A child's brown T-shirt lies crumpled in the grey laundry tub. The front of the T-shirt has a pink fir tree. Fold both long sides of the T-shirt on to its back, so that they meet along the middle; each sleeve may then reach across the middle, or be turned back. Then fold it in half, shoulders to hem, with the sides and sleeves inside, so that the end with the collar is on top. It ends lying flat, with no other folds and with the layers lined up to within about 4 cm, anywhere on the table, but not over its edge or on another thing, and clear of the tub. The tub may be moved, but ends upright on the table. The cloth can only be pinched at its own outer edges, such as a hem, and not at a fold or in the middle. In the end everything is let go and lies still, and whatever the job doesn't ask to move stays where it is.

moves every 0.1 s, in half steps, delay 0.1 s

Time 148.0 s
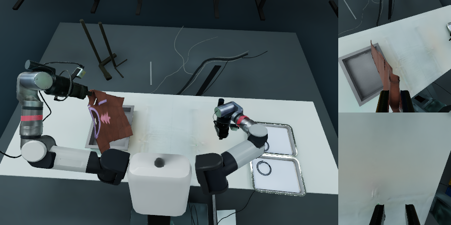C562 R588796358504594466511466407025e607709325 L399694377545582535584474453012e375675301

L484496491e502496490
L494500496
hold
hold
hold
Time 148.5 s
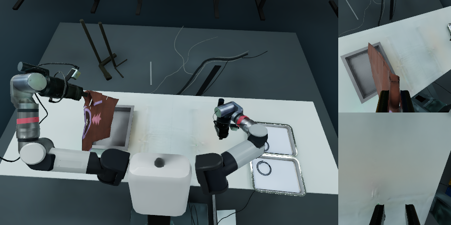C562 R588796358504594466511466407025e607709325 L398693376545582535584474453012e376674299

hold
hold
L508510506498500498490e500502504
L531532519492504496490e499510526
L568564535482510495490e501522556
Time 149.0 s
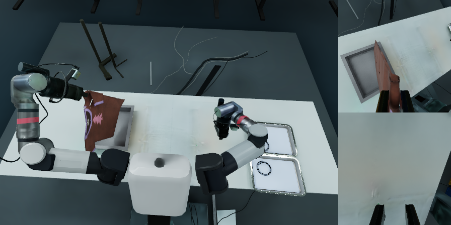C562 R588796358504594466511466407025e607709325 L400696378546582533584472454012e376676303

L606590543474516497490e506530586
L638606540468520499490e517532603
L663612527468524505490e533532613
L674618504468526509490e547532616
L675614480469530513490e561528613
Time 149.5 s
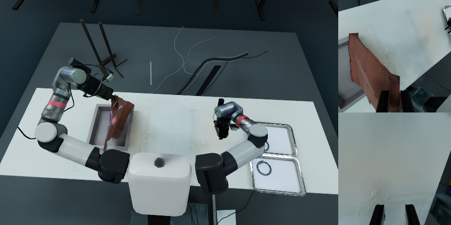C562 R588796358504594466511466407025e607709325 L439726385546589498577460450012e384683328

L664602463475530519490e573520605
L646588449481528521490e576512589
L616572445487524519490e571508569
L582554452491520516490e558506549
L549532468494512510490e537502528
